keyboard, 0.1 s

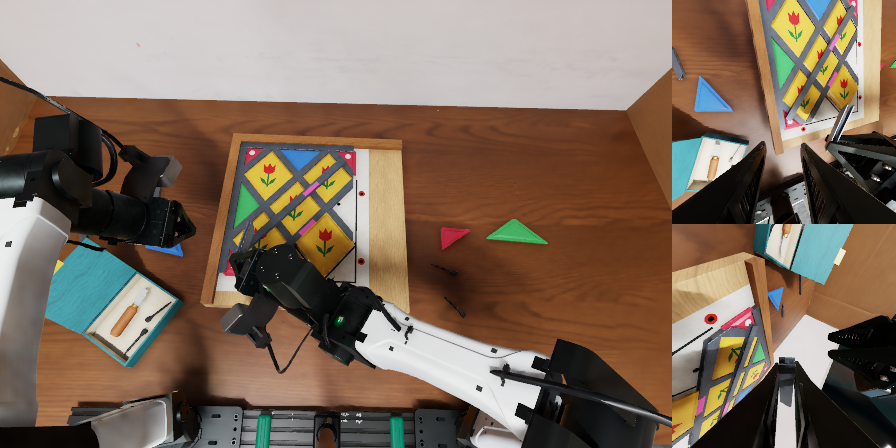R -147 568 206, -73 46 51, -55 -83 -4, 14. L -237 529 243, 32 91 25, 94 -28 -20, 34. Camera 751, 1 90 43, 100 -2 0

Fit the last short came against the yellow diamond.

R> d3 r5 k2 e1 j1 x7 L> a19 f5 s3 i1 q5 j3
